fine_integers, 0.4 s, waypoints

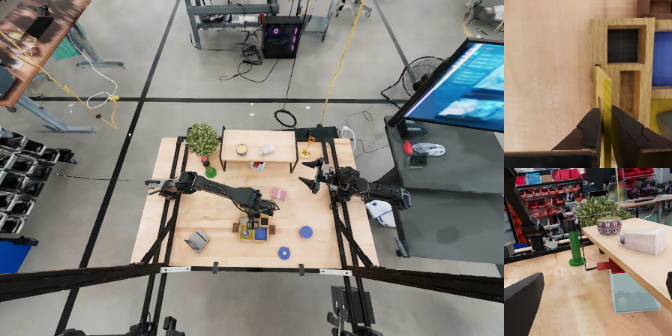R 68 -224 207, 30 95 -2, 95 -30 -11, 80. L -112 -2 105, 0 -16 -99, -100 4 -1, 4. Camera -302 11 1037, 42 1 -91, 1 -100 0
6769,-22360,20682,-14765,-9690,-13445,7980,-11239,-209,10468,20958,-21775,1781,369

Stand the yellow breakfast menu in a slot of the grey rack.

6753,-22351,20670,-14763,-9706,-13444,7980,-11249,-154,12640,20966,-21771,1745,0
